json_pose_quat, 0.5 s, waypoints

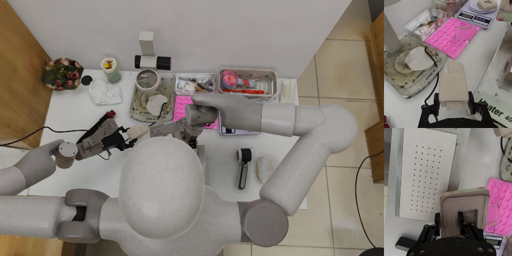R 285 -25 204, -4 17 -98, 97 26 0, 28. L 322 199 135, 49 -67 -55, -80 -59 0, 45. Camera -46 -40 1261, 34 0 -94, 4 -100 1
{"right": {"position": [0.285, -0.025, 0.204], "rotation": [0.068, -0.606, -0.791, -0.053], "gripper": 0.028}, "left": {"position": [0.322, 0.199, 0.135], "rotation": [0.214, 0.788, -0.396, 0.421], "gripper": 0.045}}

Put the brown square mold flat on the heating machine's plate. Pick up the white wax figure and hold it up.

{"right": {"position": [0.226, 0.001, 0.202], "rotation": [0.069, -0.630, -0.771, -0.054], "gripper": 0.000}, "left": {"position": [0.346, 0.146, 0.158], "rotation": [0.265, 0.730, -0.487, 0.400], "gripper": 0.000}}
